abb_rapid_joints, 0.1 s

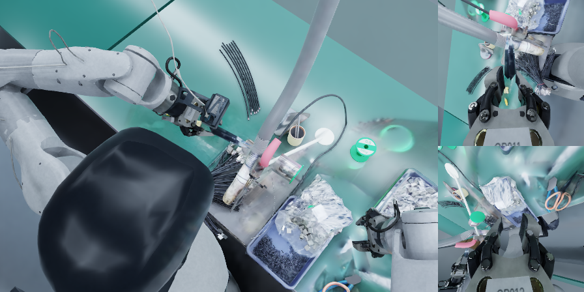R joints 75 -47 -78 -106 91 50 45, 387 -281 191, 12 25 -96, -65 -71 -27, 35. L joints -35 -11 13 -135 -9 -20 -54, 325 129 272, 36 -57 -74, -93 -26 -25, 22. Camera 17 -169 1094, 31 28 -91, 67 -74 0
T_ROB_R: MoveAbsJ [75.4,-46.8,-78.2,-106.0,90.7,49.9,44.8], vmax, fine, tool0;
T_ROB_R: g_MoveTo 35.5;
T_ROB_L: MoveAbsJ [-34.9,-10.5,12.6,-135.4,-8.6,-20.4,-53.9], vmax, fine, tool0;
T_ROB_L: g_MoveTo 22.0;

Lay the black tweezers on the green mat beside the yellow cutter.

T_ROB_R: MoveAbsJ [74.7,-52.5,-83.3,-105.8,87.7,43.6,48.4], vmax, fine, tool0;
T_ROB_R: g_MoveTo 36.8;
T_ROB_L: MoveAbsJ [-33.1,-4.4,14.6,-135.3,-8.3,-22.7,-54.6], vmax, fine, tool0;
T_ROB_L: g_MoveTo 15.8;
